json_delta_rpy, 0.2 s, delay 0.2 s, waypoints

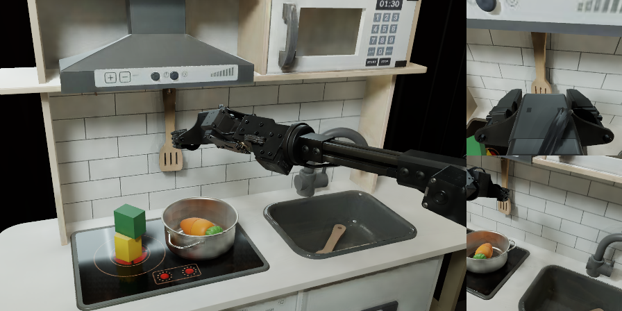R 413 103 175, 93 10 -34, 10 -100 -1, 50. Camera -184 328 418, 83 -40 -39, -42 -90 4

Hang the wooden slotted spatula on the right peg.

{"arm": {"position": {"x": -2.2, "y": 0.3, "z": 1.3}, "rotation": {"roll": -0.5, "pitch": -0.3, "yaw": -0.1}, "grip": 1.00}}
